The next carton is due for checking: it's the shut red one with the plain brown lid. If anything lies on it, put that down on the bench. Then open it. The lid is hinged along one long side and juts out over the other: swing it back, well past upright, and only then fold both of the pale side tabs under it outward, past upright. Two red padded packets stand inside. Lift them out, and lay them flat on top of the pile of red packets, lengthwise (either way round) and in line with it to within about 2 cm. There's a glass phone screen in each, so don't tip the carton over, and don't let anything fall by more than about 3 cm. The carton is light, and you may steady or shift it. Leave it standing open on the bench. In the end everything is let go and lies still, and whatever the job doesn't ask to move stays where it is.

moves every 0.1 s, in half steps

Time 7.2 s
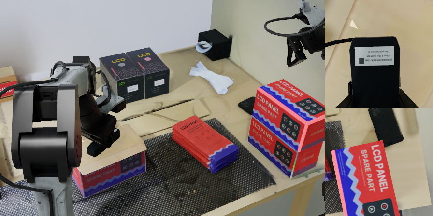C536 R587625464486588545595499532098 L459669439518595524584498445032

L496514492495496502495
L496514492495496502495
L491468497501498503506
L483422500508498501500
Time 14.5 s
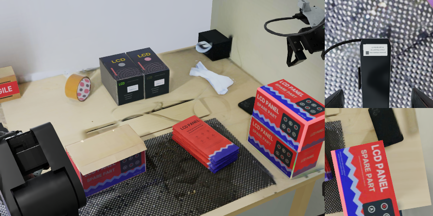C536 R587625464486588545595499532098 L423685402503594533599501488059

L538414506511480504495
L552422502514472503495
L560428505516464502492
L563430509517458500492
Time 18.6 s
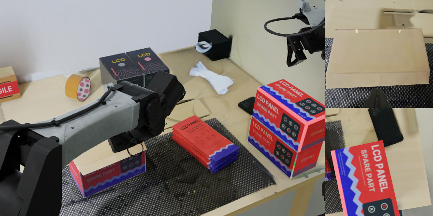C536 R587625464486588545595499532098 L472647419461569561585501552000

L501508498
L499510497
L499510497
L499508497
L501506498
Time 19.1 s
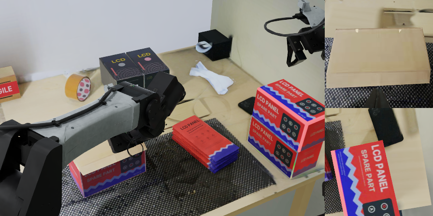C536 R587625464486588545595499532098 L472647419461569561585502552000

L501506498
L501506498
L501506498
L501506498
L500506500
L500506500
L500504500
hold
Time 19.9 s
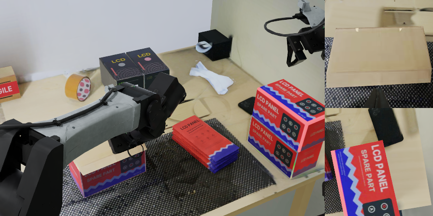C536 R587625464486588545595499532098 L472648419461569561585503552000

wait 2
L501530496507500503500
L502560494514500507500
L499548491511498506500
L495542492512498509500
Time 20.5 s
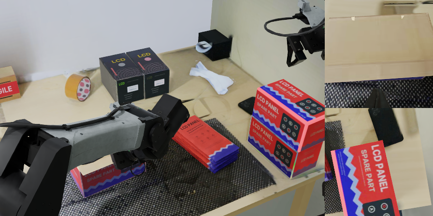C536 R587625464486588545595499532098 L473658418459566564586504551000

L499544502516496508500
L497564497515498512500
L496572499512498513500
L493576497510500514500
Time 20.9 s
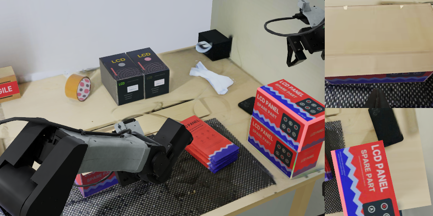C536 R587625464486588545595499532098 L473668418457559569586502551000

L493564497506500513500
L484564503500500511500
L482566513498500506500
L481554510496500505500
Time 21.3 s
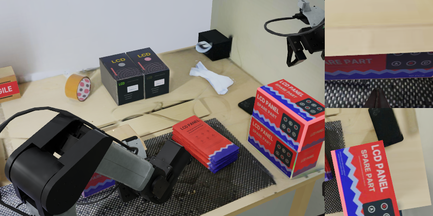C536 R587625464486588545595499532098 L473681419456554571586502551000

L471534526494500504500
L467512549
L475462550498502499500
L494420540501504498500
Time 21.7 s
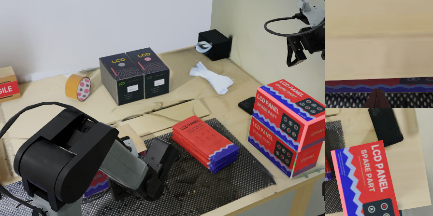C536 R587625464486588545595499532098 L467683423453555569585506553000

L506384541507506494500
L503364544512504490500
L483368551509502493500
L472372564509502493500
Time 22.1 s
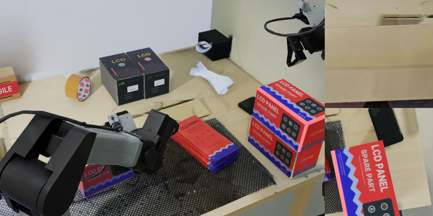C536 R587625464486588545595499532098 L466666429454555570585504553000

L465396577507504494500
L464422579503506497500
L469446572500508500500
L468470575498508499500
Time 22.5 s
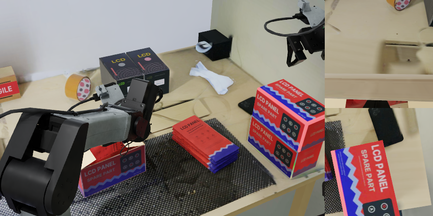C536 R587625464486588545595499532098 L461656438453554570584502554000

L464482580498508499500
L461484582501508498500
L462496580501508498500
L462508580501510498500
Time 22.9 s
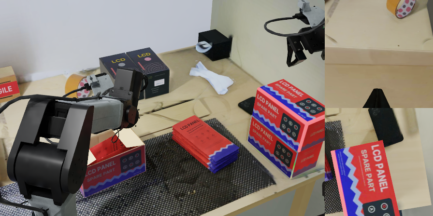C536 R587625464486588545595499532098 L453657451453554570584502554000

L464514574501508498500
L469528565498508499500
L473536560498508499500
L500504523491504497500
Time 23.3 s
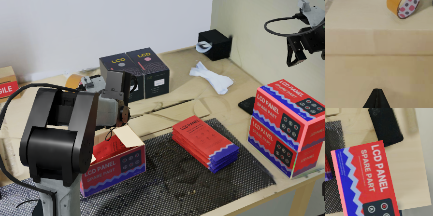C536 R587625464486588545595499532098 L448663459454555569584503554000

L526468486482500496500
L541452475481498495500
L549450478483496494500
L545450476484492492500
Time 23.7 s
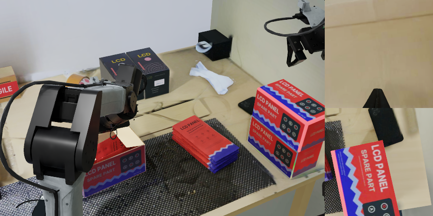C536 R587625464486588545595499532098 L452666452453570554584518551000

L541454475484490492500
L547464472482488491500
L552474470476490489500
L551476472479488488500
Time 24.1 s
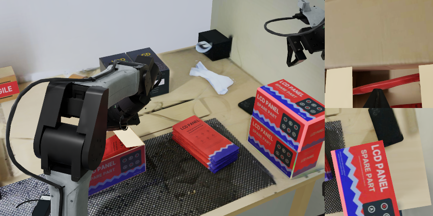C536 R587625464486588545595499532098 L460661442450580534582531548000

L547476477483488487500
L542480484488490487500
L536484488492490488500
L533488491493492489500
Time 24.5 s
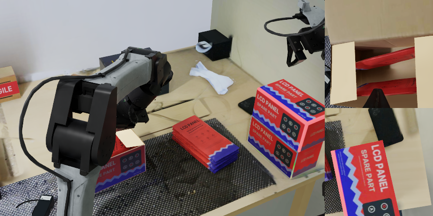C536 R587625464486588545595499532098 L464658438450583523581535547000

L529490492493494489500
L526490495495494490500
L524490494495494490500
L522492498497496490500
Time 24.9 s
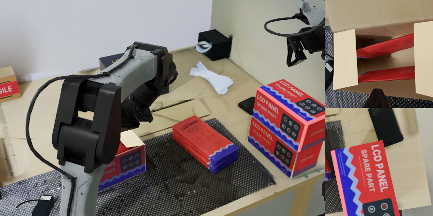C536 R587625464486588545595499532098 L467657435450585517580538547000

L513492500500496494500
L502492501502496494500
L499492502504498495500
L501492503
L499492502
L500492500
L500492500
L500492500
L500492500
L500492500
L500492500
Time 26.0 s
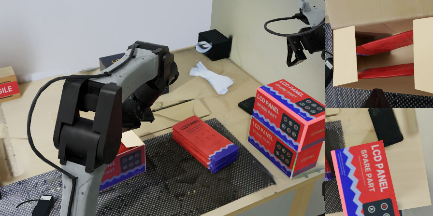C536 R587625464486588545595499532098 L468657434451586515580538547000

L500492500
L500492500
L500492500
L500492500
L502492501
L479512505494496504500
L458532510484492513500
L453538510482492515500
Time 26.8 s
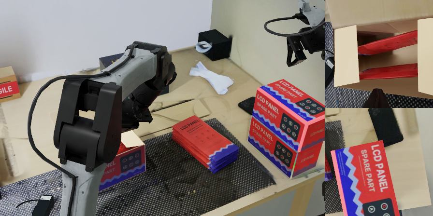C536 R587625464486588545595499532098 L465659435449585512578540548000

L449558506477492517500
L447564499476494519500
L441570491471494521500
L445584486471496519500
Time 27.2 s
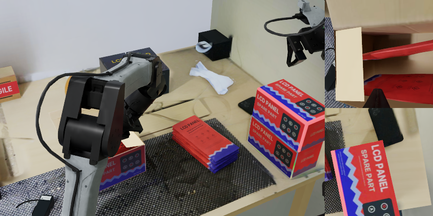C536 R587625464486588545595499532098 L459668434443582499573551546000

L454592485475498514500
L466574487482500508500
L465534485491502507500
L463502484499502504500
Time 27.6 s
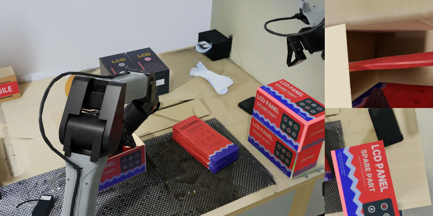C536 R587625464486588545595499532098 L454677433439579495570556544000

L470466489502502501500
L482434497503500497500
L482428491509500486500
L477434483516500474500
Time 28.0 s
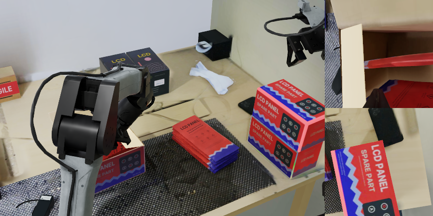C536 R587625464486588545595499532098 L451670431442581496572553545000

L461446473518500468500
L454462464514502469500
L453484461513506466500
L454496462513508464500
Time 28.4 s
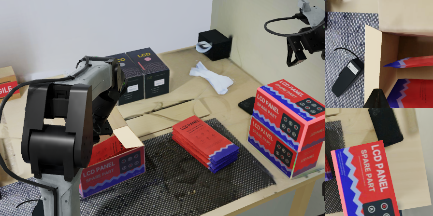C536 R587625464486588545595499532098 L444664427454589505577537552000

L458506463514508463500
L464512465517510461500
L473524469517512459500
L481530471518512458500
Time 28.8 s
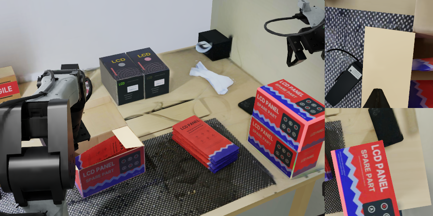C536 R587625464486588545595499532098 L434666420474595518582512557000

L522490504522512457500
L561448536528512455500
L583460552527510457500
L586488555524506460500
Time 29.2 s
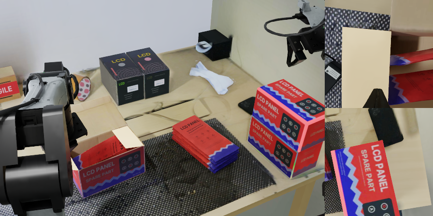C536 R587625464486588545595499532098 L439664424493595530583489554000

L587520547515504461500
L588532544510502461500
L589542542508502460500
L585540540508502462500
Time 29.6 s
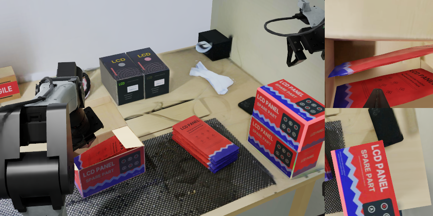C536 R587625464486588545595499532098 L450666433509591541581470550000

L582542539507500464500
L582546539507500464500
L575548532504500467500
L555562518498500478500
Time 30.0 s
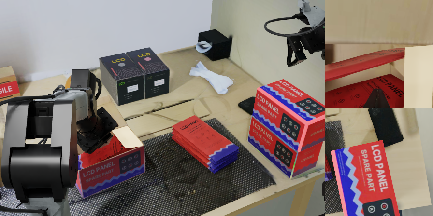C536 R587625464486588545595499532098 L461672440521585549575454547000

L536574511493498489500
L533552521496498494500
L536520535500500496500
L527468529505500498500
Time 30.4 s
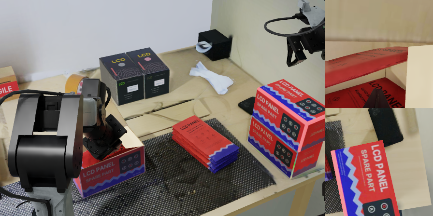C536 R587625464486588545595499532098 L466678443524584548574452548000

L516426525509500499500
L523422525505514508500
L535424532504528518500
L558436549505542526500
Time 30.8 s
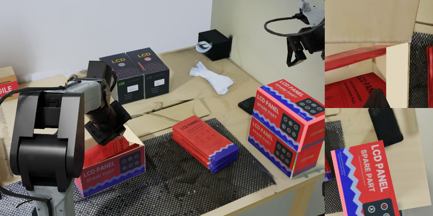C536 R587625464486588545595499532098 L469668446523586545578456544000

L572462559504548529500
L570500554501550532500
L561516548500550534500
L549526542500550534500
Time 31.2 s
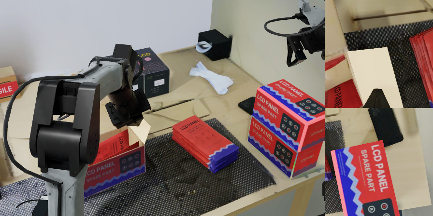C536 R587625464486588545595499532098 L480666453520590538592469524000

L542532537502550535500
L498488512505548534500
L457442490509546533500
L440430488512548532514
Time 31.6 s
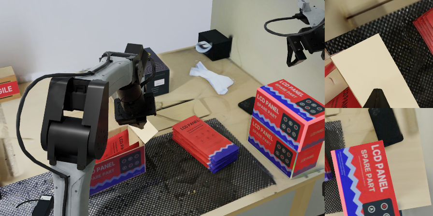C536 R587625464486588545595499532098 L481667452514594531599485502003

L434430493514550531508
L438442494513552533505
L445458492511552534500
L450476486505550534514
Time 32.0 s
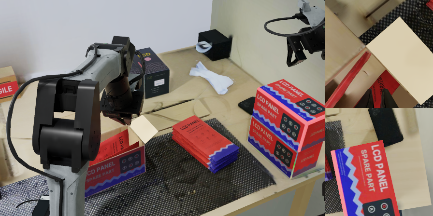C536 R587625464486588545595499532098 L473662450508595530598497481010

L453484483501546530512
L458490480499538525506
L461490483501534522500
L464490482499530519500
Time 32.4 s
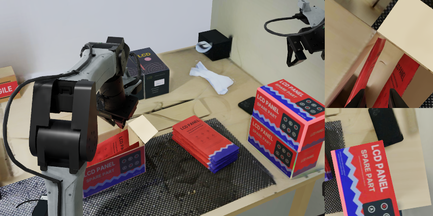C536 R587625464486588545595499532098 L468661448502596527592509462021

L467488486500528517500
L471486487501524515500
L474488490501520513500
L484490496501514509500
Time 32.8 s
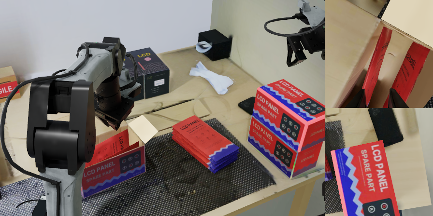C536 R587625464486588545595499532098 L465661446498596526586515451021

L493494502500510504500
L499496504502506501500
L498494506
L499494504
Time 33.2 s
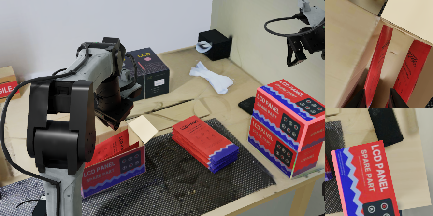C536 R587625464486588545595499532098 L464661446498596526584516449021

L499494504
L499494504
L499494504
L499494504
L499494504
L499494504
L499496504
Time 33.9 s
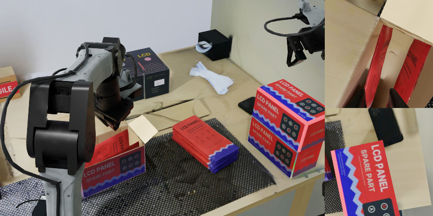C536 R587625464486588545595499532098 L464661446498596526584516448021

L496496505
L499496504
L499496504
L500496504
L500496504
L484508498492510499500
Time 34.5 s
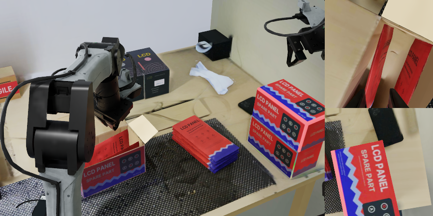C536 R587625464486588545595499532098 L464661446497597526583516447021

L464520493481520499500
L452534486470528500500
L452552484464534499500
L454562481461538502500
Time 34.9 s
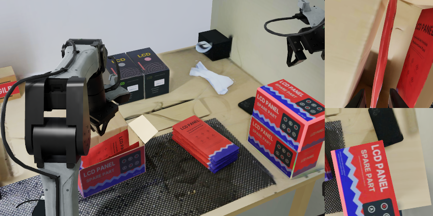C536 R587625464486588545595499532098 L455664443498599511577508437021

L452562480463540503500
L466572483471532502500
L480586484478524501500
L492574480483514500500
